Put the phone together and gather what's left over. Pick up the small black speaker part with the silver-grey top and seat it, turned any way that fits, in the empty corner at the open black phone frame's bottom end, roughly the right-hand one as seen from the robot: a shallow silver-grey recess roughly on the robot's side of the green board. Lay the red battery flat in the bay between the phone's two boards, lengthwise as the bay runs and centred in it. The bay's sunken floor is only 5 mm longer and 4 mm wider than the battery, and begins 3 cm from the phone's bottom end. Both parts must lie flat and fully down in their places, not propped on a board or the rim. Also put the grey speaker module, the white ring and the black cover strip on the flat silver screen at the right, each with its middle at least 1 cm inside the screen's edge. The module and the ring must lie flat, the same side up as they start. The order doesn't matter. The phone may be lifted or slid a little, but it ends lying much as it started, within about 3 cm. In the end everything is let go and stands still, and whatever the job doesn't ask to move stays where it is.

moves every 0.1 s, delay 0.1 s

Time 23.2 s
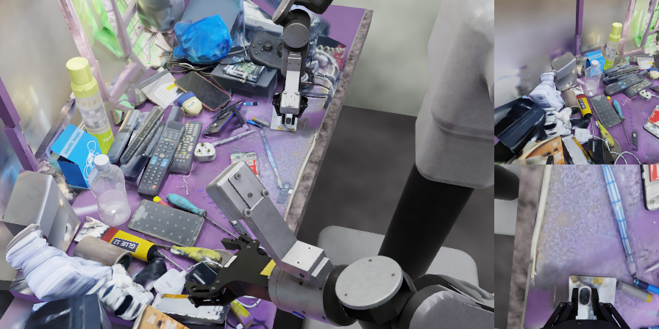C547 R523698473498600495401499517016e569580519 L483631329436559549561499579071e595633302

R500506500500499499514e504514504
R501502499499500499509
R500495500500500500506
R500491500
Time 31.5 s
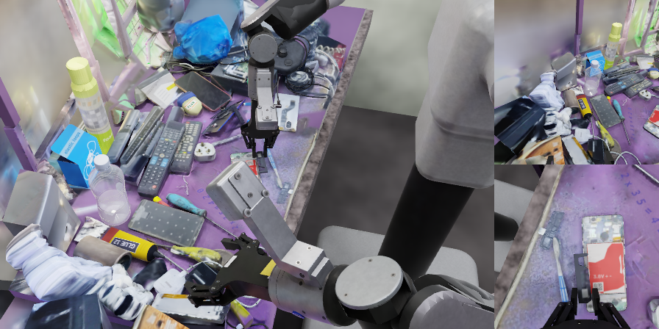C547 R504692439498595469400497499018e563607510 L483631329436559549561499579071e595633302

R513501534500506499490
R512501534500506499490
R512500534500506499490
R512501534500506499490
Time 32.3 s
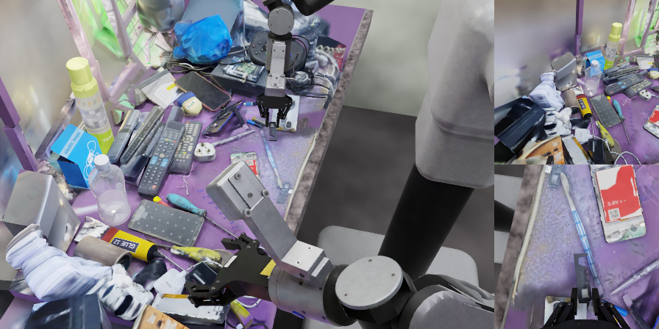C547 R512692466494595470401499515018e582603525 L483631329436559549561499579071e595633302

R512504533500506499490
R513507533500506499490
R511513528500505499490
R509517524500504499490
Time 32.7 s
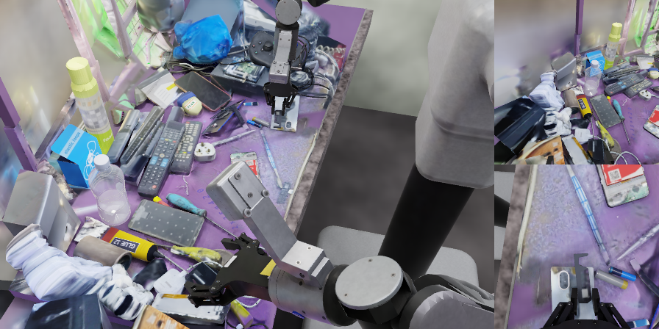C547 R516694478492595470403499523018e589601528 L483631329436559549561499579071e595633302

R507517515
R505514508
R503508503500501500514
R502503500500501500511
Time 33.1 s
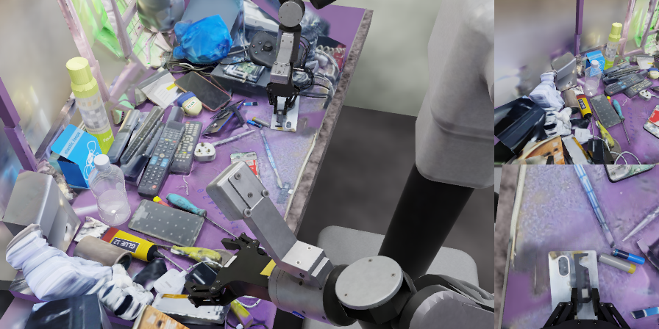C547 R518699484492595470403500526019e592602529 L483631329436559549561499579071e595633302

R502496500500500500508
R501491500
R500475492504502498500
R499461482509503497500
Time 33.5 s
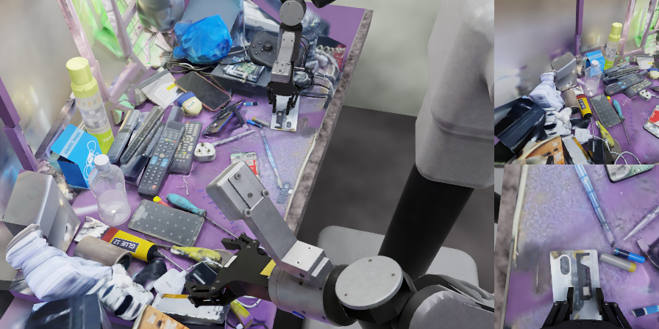C547 R519697484493596472404501527028e592601529 L483631329436559549561499579071e595633302

R497470483505500500500
R497488490
hold
hold
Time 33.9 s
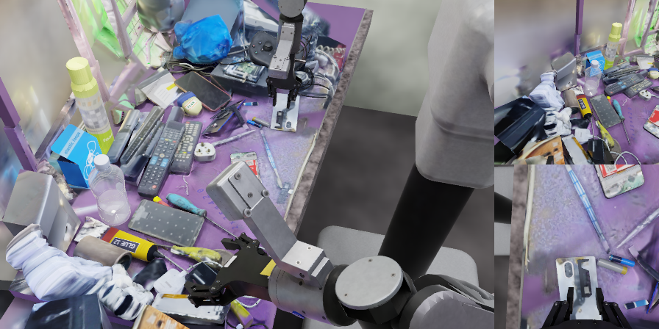C547 R518688479493597477404500528028e590599529 L483631329436559549561499579071e595633302

hold
R500500486502501500500
R499500473503501499500
R500500462502500499500
R499500463503500499500
R499500462503500499500
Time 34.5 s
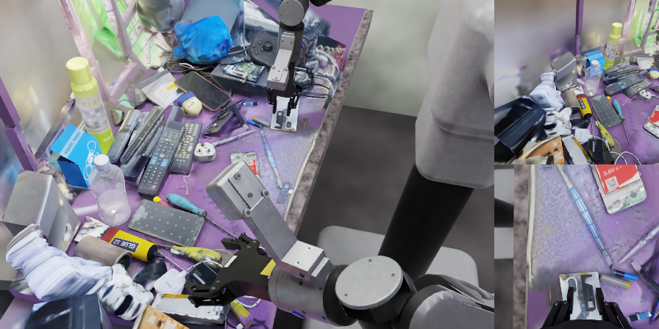C547 R518688470494598482405500531028e585601527 L483631329436559549561499579071e595633302

R499500461502500499500
R499500462502500499500
R499500462503500499500
R499500461503500499500
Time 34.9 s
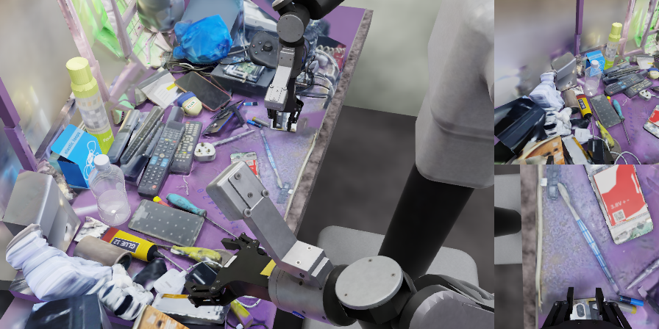C547 R517688457495599487406500533028e575604521 L483631329436559549561499579071e595633302

R500500462502500499500
R499500463502500499500
R499500463503500499500e463476474
R497499466504500500500
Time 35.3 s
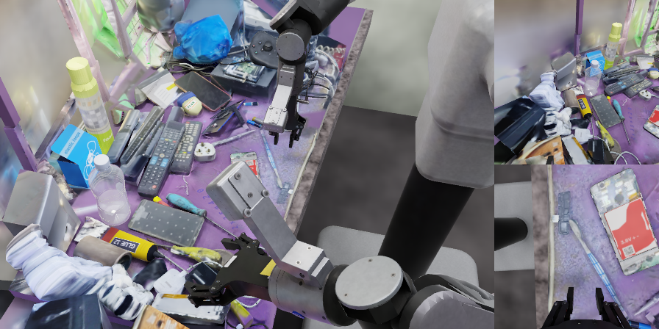C547 R518689442498599489406502534028e565606512 L483631329436559549561499579071e595633302

R493498470506500501500
R493500469505499500500
R494503468504499500500
R496507470504500500500e478491464
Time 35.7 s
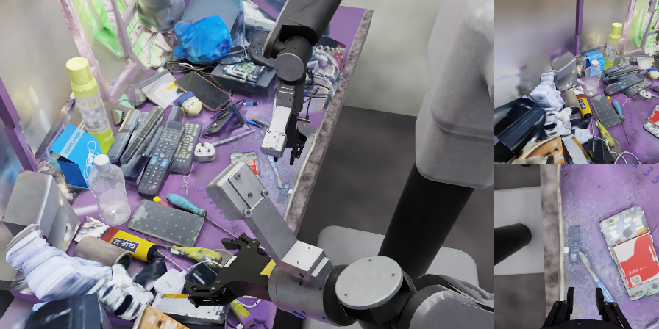C547 R517689428499600494407501536028e552597500 L483631329436559549561499579071e595633302

R498509476503500500500e483495469
R497509481503500500500
R498505490
R501505490
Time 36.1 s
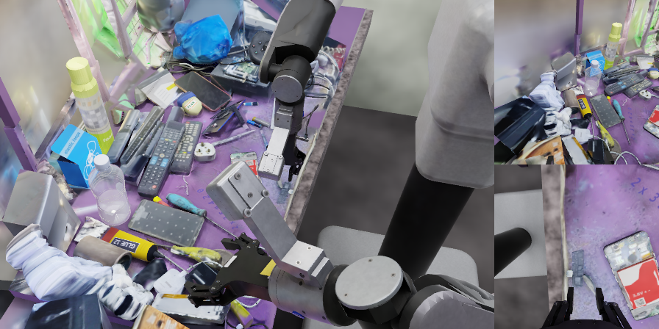C547 R516692420499600498407500536028e545595489 L483631329436559549561499579071e595633302

R500506491e493488485
R501507490e491484482
R495504496503500501500
R497504496
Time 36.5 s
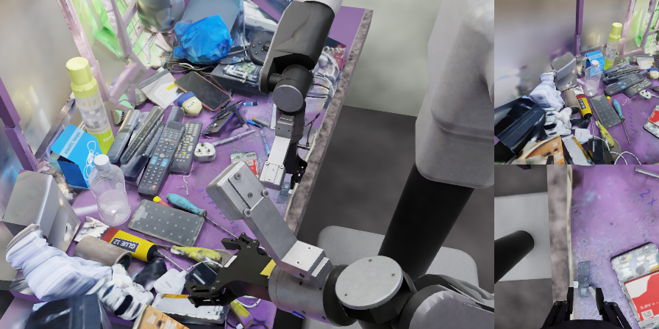C547 R517694416500600498407501537028e543593484 L483631329436559549561499579071e595633302

R499505494
R500505493e494486483
R500504494e494482482
R495501501503499502500
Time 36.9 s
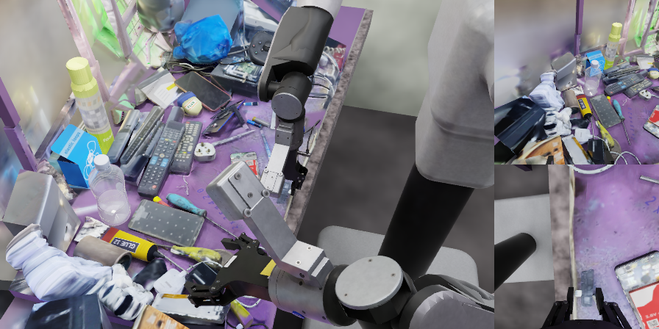C547 R517696413501600498407502537028e542591480 L483631329436559549561499579071e595633302

R497500501
hold
hold
hold
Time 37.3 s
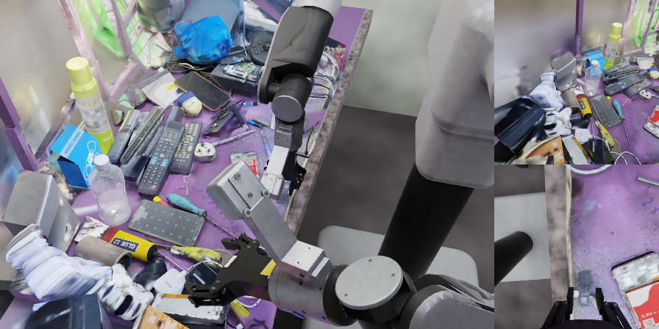C547 R516696413500600500407500537028e541589477 L483631329436559549561499579071e595633302

R500506500
R500513499
R501514499
R502511499e498498493
R502508500e498495493
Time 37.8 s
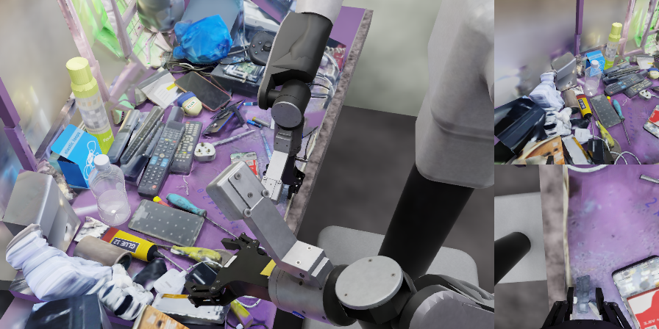C547 R516700413500600500407499537028e541590476 L483631329436559549561499579071e595633302

R499505501
R499503500500499500490
R500503499499499500490
R501502500500500499483
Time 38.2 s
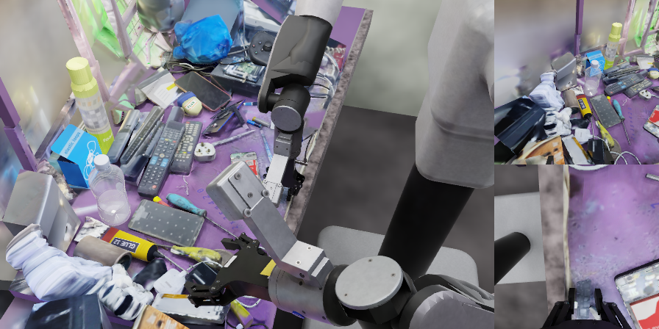C547 R516702413499600500407499536023e541589474 L483631329436559549561499579071e595633302

R501501500500500499488
R502500499500500500493
R504499497500500500493
R504492497500500500493
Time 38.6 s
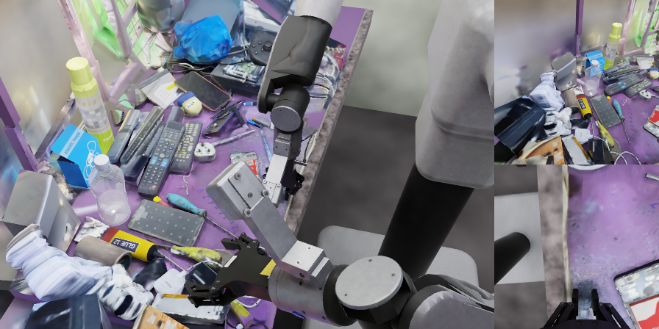C547 R516702413500600500407499537016e541589474 L483631329436559549561499579071e595633302

R503486498
R501479508499508500490
R500475518499516500490e505482522
R499484514500511500490e503485514
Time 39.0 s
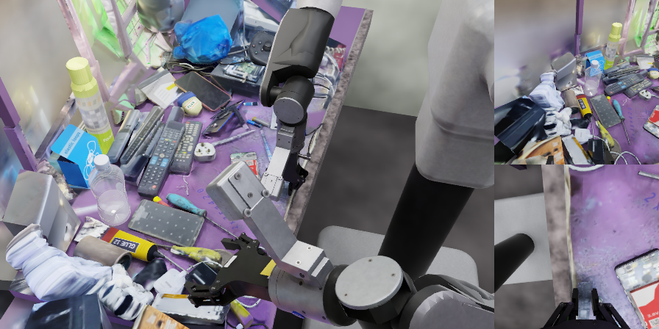C547 R518696415501600500410500544015e541587477 L483631329436559549561499579071e595633302

R497494506
hold
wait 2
R502500514500505500490
R502500529500511500490
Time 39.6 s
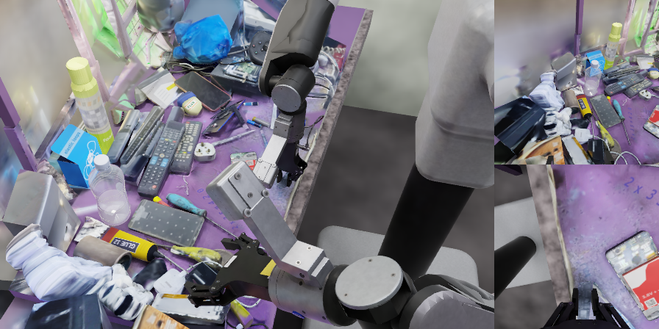C547 R517693418500600500414500550015e542584481 L483631329436559549561499579071e595633302

R501500538500514500490
R501500538500513500490e510485524
R502500537500513500490e511483522
R501498539501513501490
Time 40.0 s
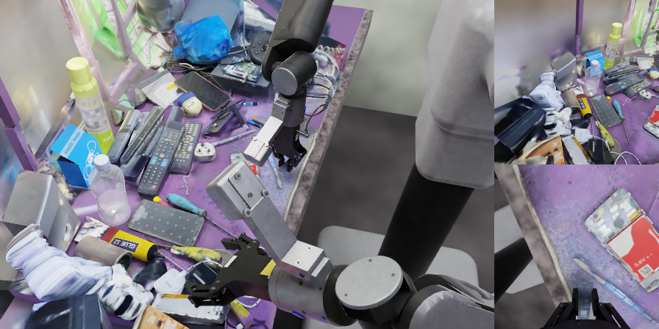C547 R518694431500600500424501565015e546581491 L483631329436559549561499579071e595633302

R501499538500514500490
R502499537500514500490
R501500538500514500490
R502500537500514500490
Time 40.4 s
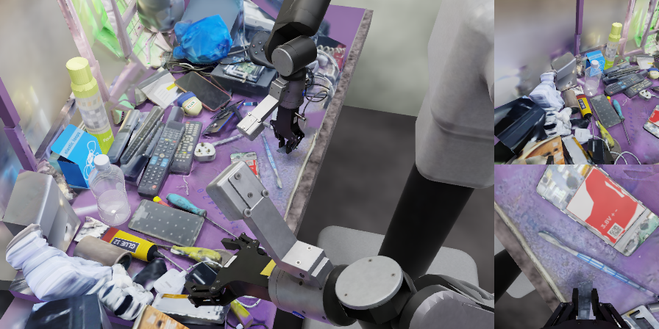C547 R519693446500600500438500578015e551578500 L483631329436559549561499579071e595633302

R501500537500514500490
R502499537500514500490e523506528
R502499537500514501490e525508529
R504500535499514500490
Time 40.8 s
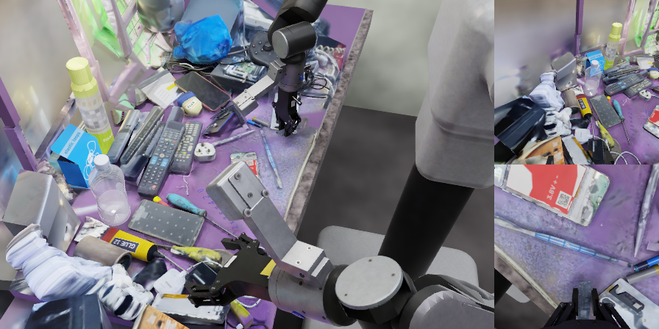C547 R519693461500600501454499589015e559578510 L483631329436559549561499579071e595633302

R503500535499514500490
R502500537500514500490
R501500538500514500490e525508520
R501500538500514500490e526510520
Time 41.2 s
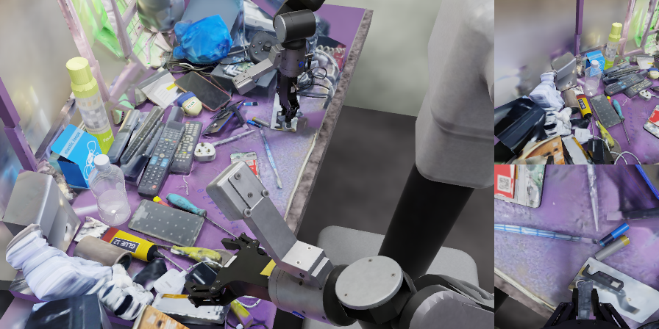C547 R521693474500600500471500596015e568579518 L483631329436559549561499579071e595633302

R502504536500515500490
R502507536500514500490
R502513532500512500490
R502517527500510500490
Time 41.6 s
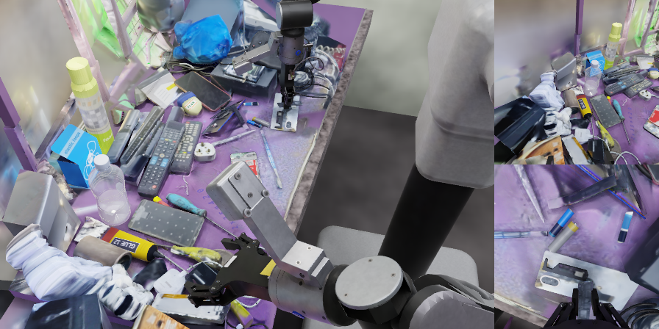C547 R521695488500600500489500599015e576582524 L483631329436559549561499579071e595633302

R502516516500506500490e508515505
R502513509500503500490e505514503
R501507502499502500514
R501502501500501500511
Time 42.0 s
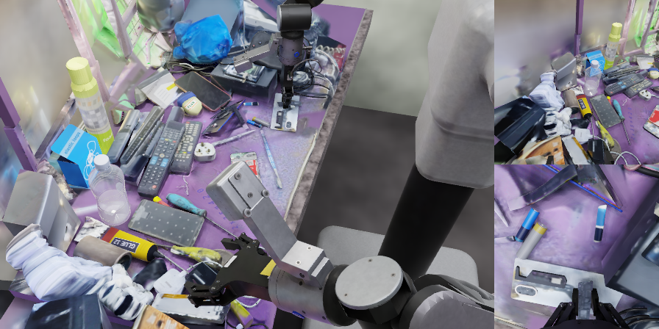C547 R522700494500600500496500600016e578586526 L483631329436559549561499579071e595633302

R499495501500501500508
R499491500
R489474500500506506491
R480460499500512511491
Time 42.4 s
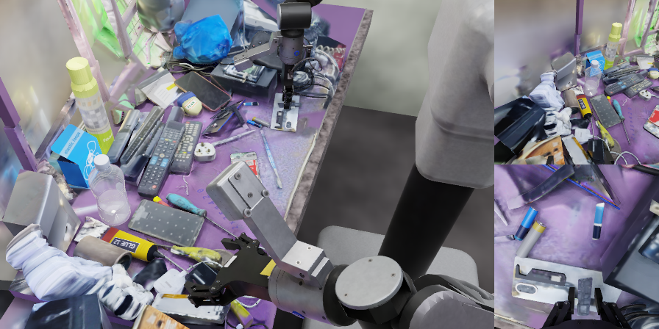C547 R522698494499600500499500600024e579585526 L483631329436559549561499579071e595633302

R484471499500509508494
R493489500500502503500
hold
hold
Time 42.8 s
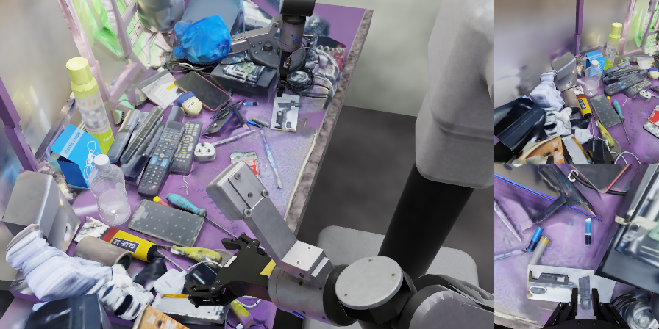C547 R517689494491600501508499600017e583582528 L483631329436559549561499579071e595633302

hold
R488500499500506505500
R476500499501512510500
R473501497502514511500
R474502495502513510500
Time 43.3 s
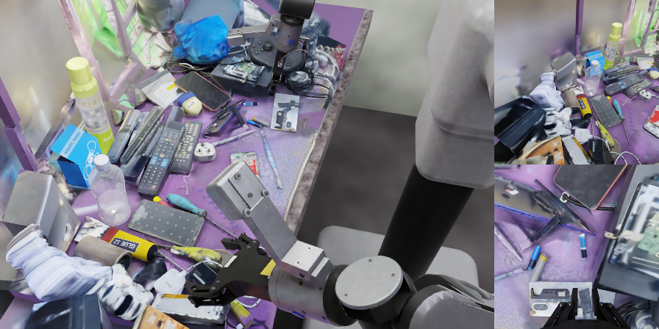C547 R511689494482598504519500598017e582583527 L483631329436559549561499579071e595633302

R475503496503513510500
R475504497503514510500e490519495
R476506497504513509500e488523493
R474505495504513509500
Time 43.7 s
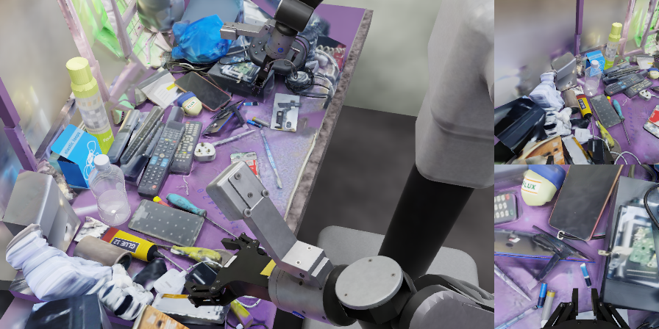C547 R499689494469594514539500592016e578587525 L483631329436559549561499579071e595633302

R474506495504513509500
R473506496505514509500
R475507496506513508500e481525483
R479507495505510507500e484526483
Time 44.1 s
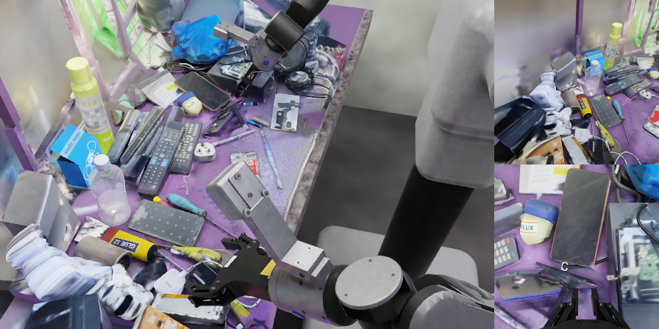C547 R488690494460587528557500582016e570594520 L483631329436559549561499579071e595633302

R485509494503508505500
R493506497502504502500
R493504497502504502500
R491504500502505503500
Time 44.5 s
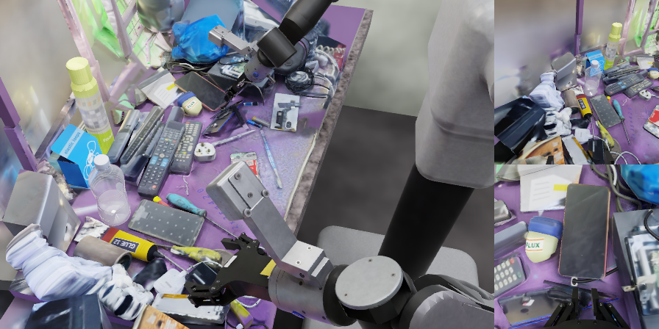C547 R483692493458583536565500576016e565600515 L483631329436559549561499579071e595633302

R491505497502504502500
R493504499502504502500
R493503498502503502500e495511492
R493504498502503502500e495511492
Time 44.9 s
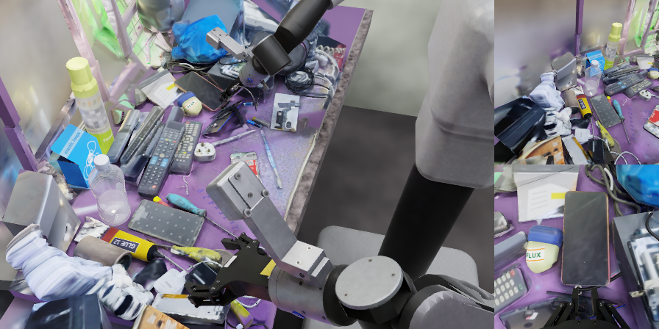C547 R480693493457580541569500572016e562603511 L483631329436559549561499579071e595633302

R494505498501504502500
R496503498
R498502499
hold
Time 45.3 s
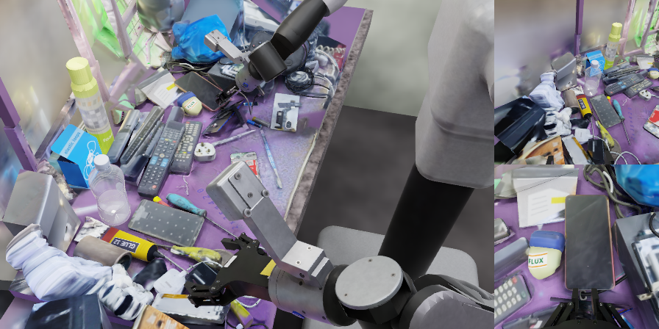C547 R478694493457579544572501570016e561605509 L483631329436559549561499579071e595633302

hold
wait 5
R500503500
R500506500
R500506499
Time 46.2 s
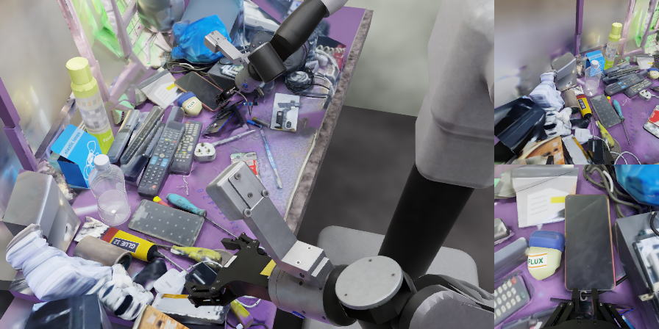C547 R477695493457579544572501570016e561606509 L483631329436559549561499579071e595633302

R501507500
R501508500
R501507500
R500506500
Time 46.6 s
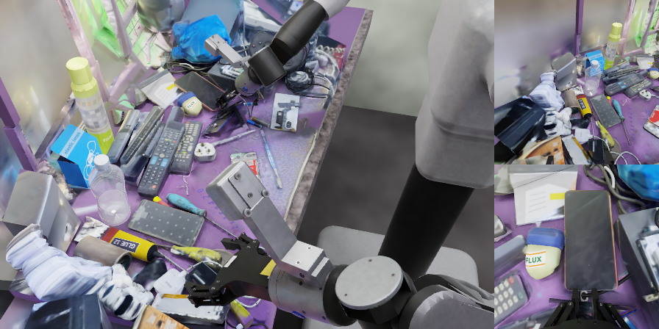C547 R477697492457579544572501570016e561607508 L483631329436559549561499579071e595633302

R500506500
R501506500
R501505500
R501504500
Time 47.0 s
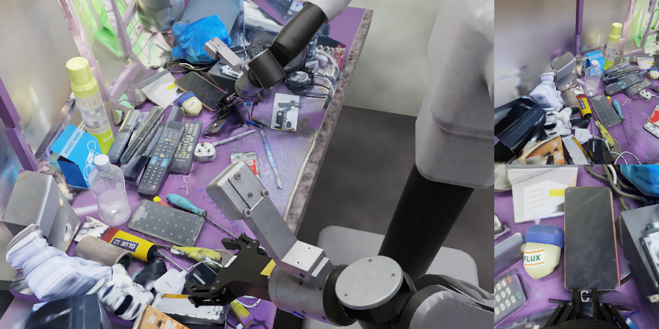C547 R477699492457579544572501570016e560608507 L483631329436559549561499579071e595633302

R501504500
R500504500
R500504501
R501504500
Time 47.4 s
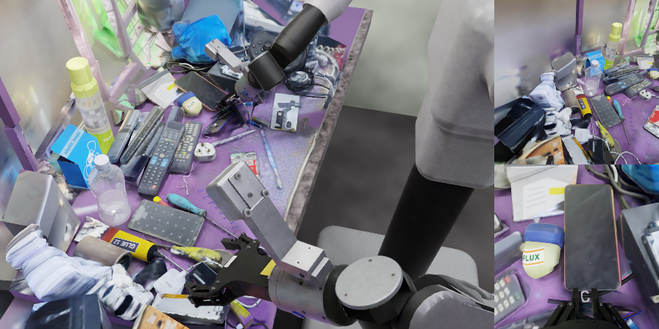C547 R477700492457579544572501570016e560609507 L483631329436559549561499579071e595633302

R500500500
hold
hold
hold
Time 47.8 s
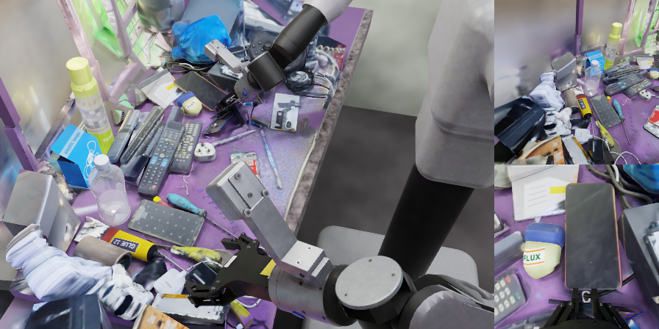C547 R477700492457579544572501570016e560609506 L483631329436559549561499579071e595633302

R499500501500500501494
R499501501500500501494
R500501501500500500485
R501501501500500500488
R501501500500500500495
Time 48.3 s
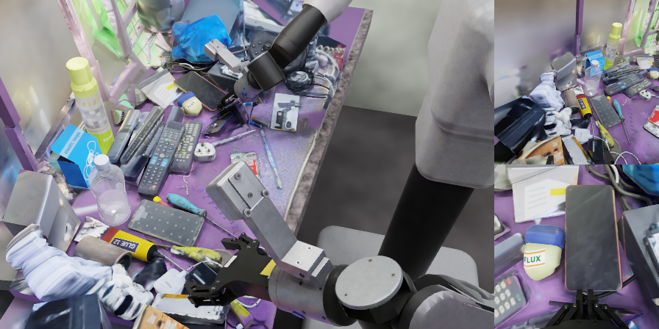C547 R477700492456578544572501570003e560609506 L483631329436559549561499579071e595633302

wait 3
R498500498
R497500497
R495500496
R495500495
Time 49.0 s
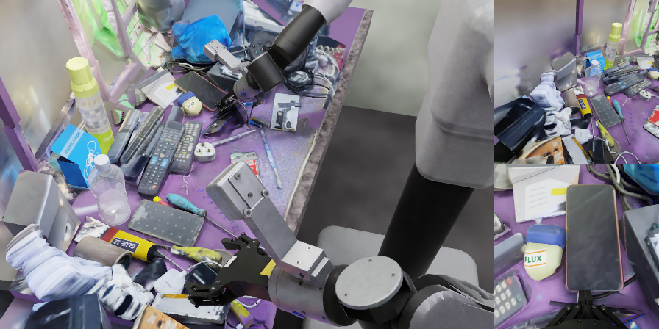C547 R476700492456578544572501570000e560609506 L483631329436559549561499579071e595633302

R496493496
R498486496
R501475489500493500500
R505468483500486500500
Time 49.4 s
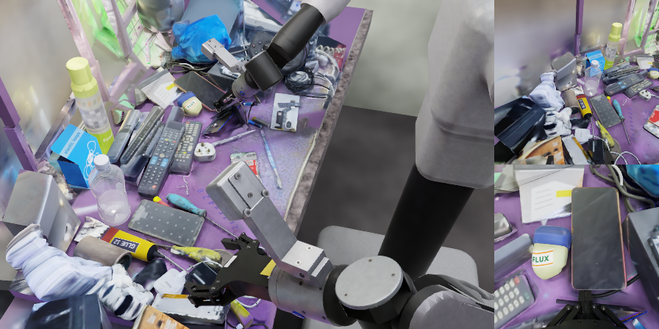C547 R475697490456579543570501571000e559607506 L483631329436559549561499579071e595633302

R504478489500490500500
R501491498
hold
hold
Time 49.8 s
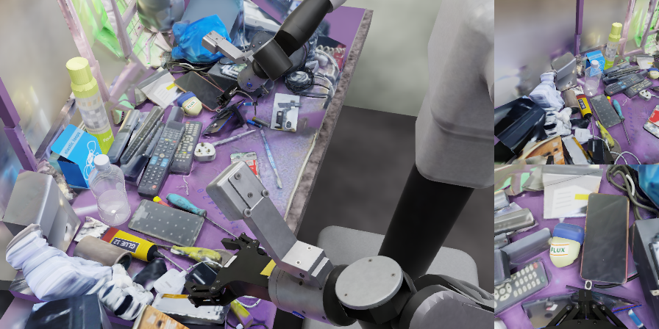C547 R477690486451579538562501578000e561603510 L483631329436559549561499579071e595633302

hold
R499502503500502500517
R498504504500504500517
R498505504500504500514
R498505502500504500500
R498506503500505500500
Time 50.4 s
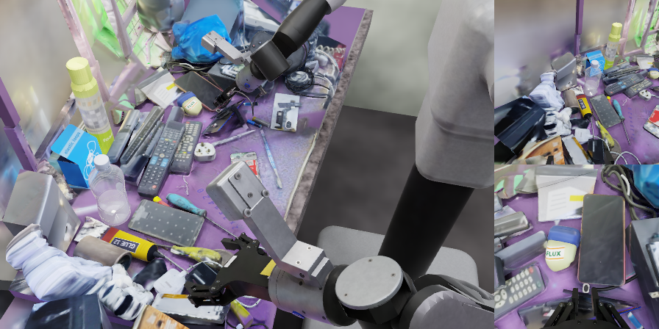C547 R476692488453579540566501575016e560604509 L483631329436559549561499579071e595633302

R498505502500504500500
R498506502500503500500
R498506503500504500500
R499506502500504500500
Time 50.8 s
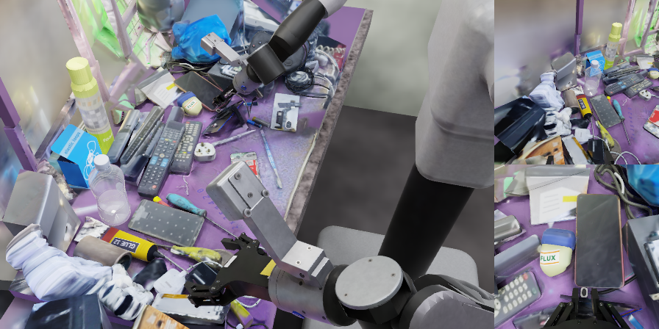C547 R475694490455578543570500572016e559605507 L483631329436559549561499579071e595633302

R499506501
R499507501500502500500
R499506500
R499507499
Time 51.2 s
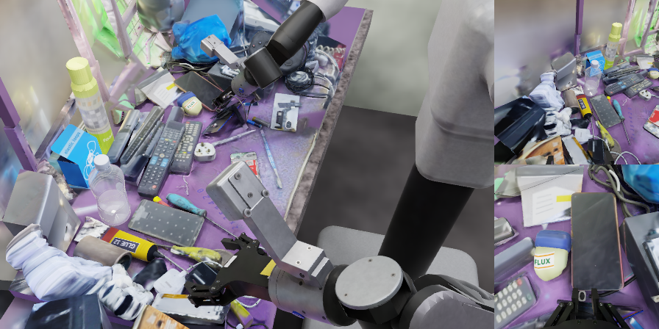C547 R475696491457578545572500569016e559607506 L483631329436559549561499579071e595633302

R499508498499501500500
R500507499
R500506498
R499505499
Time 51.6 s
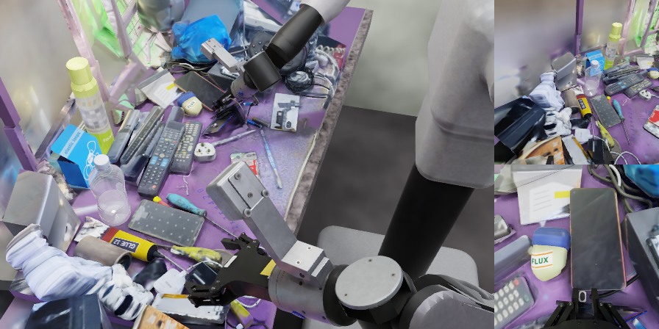C547 R475698491457578545573500568016e558608505 L483631329436559549561499579071e595633302

R499505498
R500504498
R500504498
R499503499
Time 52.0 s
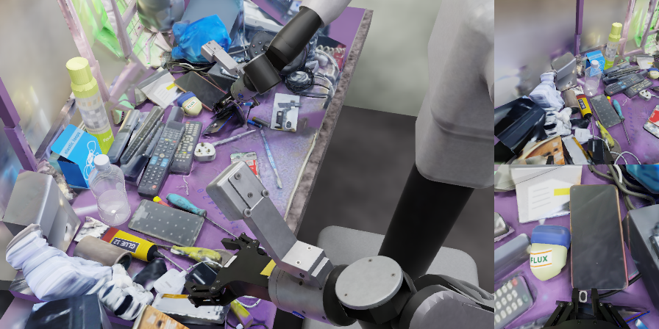C547 R475700491457579545573501568016e558609504 L483631329436559549561499579071e595633302

R500500500
R500500500
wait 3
R500501500500500500492
R500503499500500499492
